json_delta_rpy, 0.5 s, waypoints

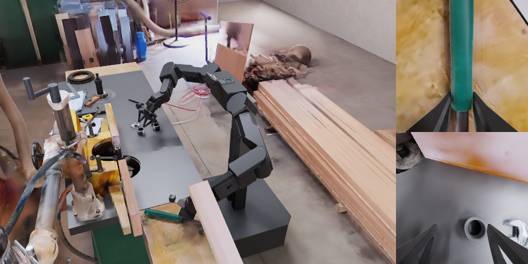R 557 -237 94, 63 16 -76, 26 -97 1, 65. L 531 501 15, 34 -24 -91, -57 -82 0, 28. Base. Camera 832 1559 1249, -28 -78 -56, -94 33 0

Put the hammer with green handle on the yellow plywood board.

{"right": {"position": {"x": -12.6, "y": -15.5, "z": -8.4}, "rotation": {"roll": 0.7, "pitch": 0.9, "yaw": 1.1}, "grip": 0.66}, "left": {"position": {"x": 4.1, "y": 0.1, "z": 2.0}, "rotation": {"roll": -0.1, "pitch": -0.5, "yaw": 0.4}, "grip": 0.00}}
